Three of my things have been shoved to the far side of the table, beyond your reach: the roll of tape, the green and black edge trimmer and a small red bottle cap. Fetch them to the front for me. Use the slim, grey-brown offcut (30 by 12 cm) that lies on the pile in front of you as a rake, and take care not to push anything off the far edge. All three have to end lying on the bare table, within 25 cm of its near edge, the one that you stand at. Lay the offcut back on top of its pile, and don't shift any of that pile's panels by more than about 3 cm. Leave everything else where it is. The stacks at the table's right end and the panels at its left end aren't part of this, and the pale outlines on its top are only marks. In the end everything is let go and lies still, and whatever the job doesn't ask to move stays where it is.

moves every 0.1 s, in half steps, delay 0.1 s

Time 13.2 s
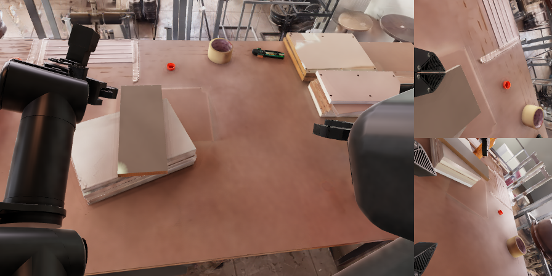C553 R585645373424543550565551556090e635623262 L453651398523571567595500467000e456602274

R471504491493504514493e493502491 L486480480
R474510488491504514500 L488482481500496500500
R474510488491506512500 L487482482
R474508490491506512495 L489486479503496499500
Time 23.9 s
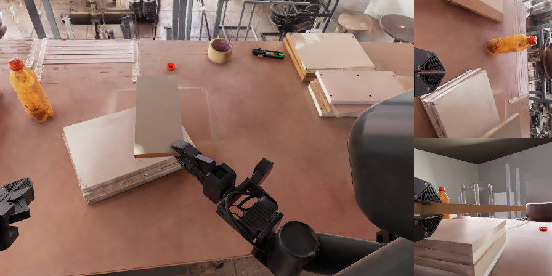C553 R499650358429508570502600491016e621629283 L428637319495562579600500507000e463617199

R557470549496504500490
R557470549495504502490
R558468549495504502490
R557470549496502500490
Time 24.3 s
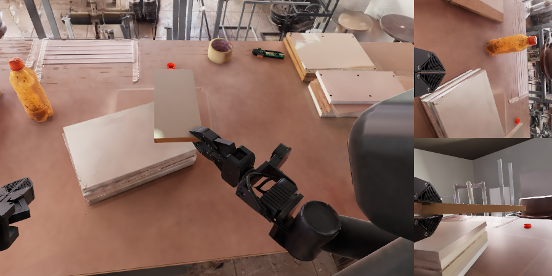C553 R511648367431513571502599484016e630626286 L428637319495562579600500507000e463617199

R556468551496502500490
R556466551497504501490e537480505
R556468551497504501490e533480502
R556472551495504502490
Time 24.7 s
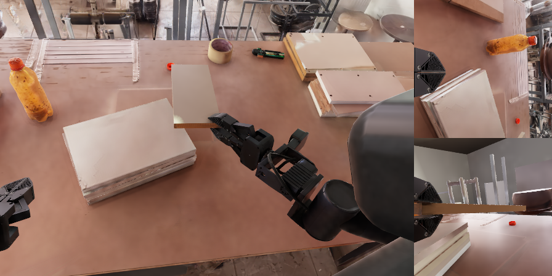C553 R522645376432518571503597478016e638621289 L428637319495562579600500507000e463617199

R559470554496504500490
R555466552497504501490
R555466552497502501490
R556470551496502500490
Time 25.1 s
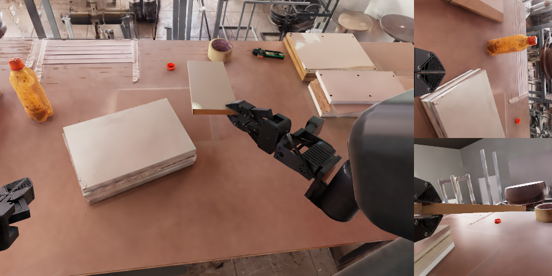C553 R533643386433523571502596471016e645616292 L428637319495562579600500507000e463617199

R557468553497504501490e527476508
R553468552497504501490e523478506
R555472552496504500490
R556474555496502500490
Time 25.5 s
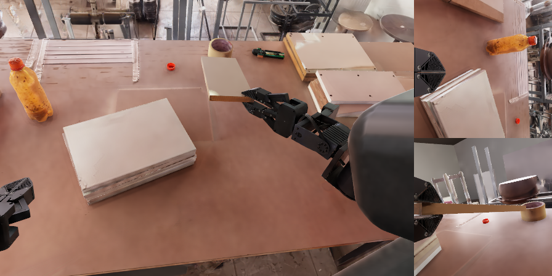C553 R544640395435528570502593465016e650611294 L428637319495562579600500507000e463617199

R556470555498502499490
R558472558498504499490
R556472555497504501490
R555474554496504500490
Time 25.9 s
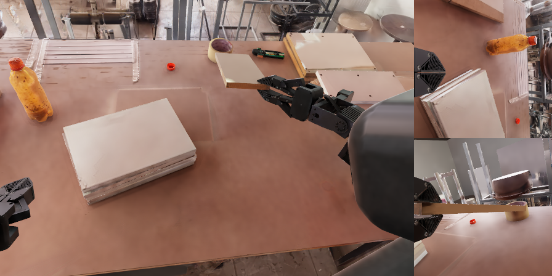C553 R555638405436532570501591459016e655605297 L428637319495562579600500507000e463617199

R556472555496504499490e508484512
R554470556498502499490e506486513
R553468558499502502490
R555470559497504501490
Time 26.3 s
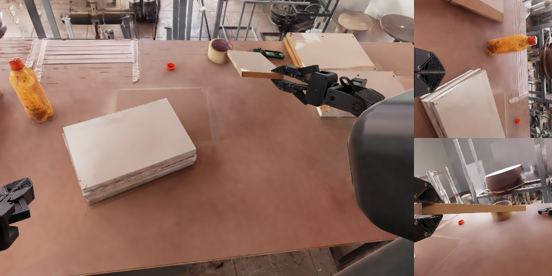C553 R566636414437536568501589454016e656602300 L428637319495562579600500507000e463617199

R555470559496504500490
R553468558497504501490
R552468560497504501490e489502519
R551468557497502501490e484508520
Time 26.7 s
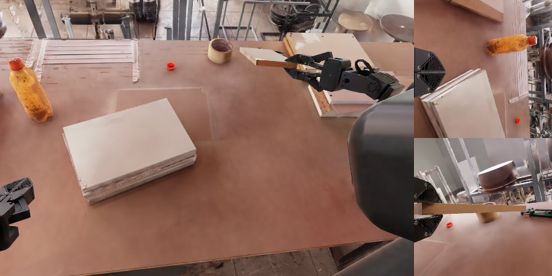C553 R577635424439541567501585448016e657599305 L428637319495562579600500507000e463617199

R550466561499504504490
R551466564497504503490
R544470565497502501490
R536472569497502501490e460508545
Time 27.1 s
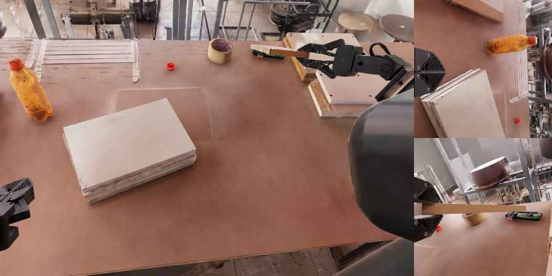C553 R587633435439544566499583444016e653599311 L428637319495562579600500507000e463617199

R524472568497502501490e450516550
R511468564500502506490
R503468555
R501476532
